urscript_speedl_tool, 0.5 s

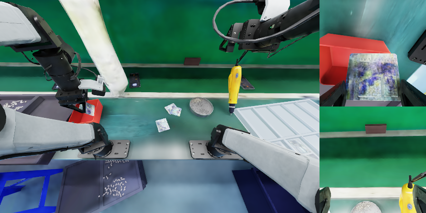R 272 121 363, -2 57 82, 100 2 1, 98. L -316 291 233, -13 99 -11, 39 -5 -92, 65. Camera 425, 0 80 61, 100 0 0

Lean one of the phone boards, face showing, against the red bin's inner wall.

speedl(in_tool([0.000, 0.000, 0.000, 0.00, 0.00, 0.00]), a=5) # right
rq_move(0) # right
speedl(in_tool([-0.051, -0.027, 0.021, 0.06, -0.20, 0.16]), a=5) # left
rq_move(124) # left
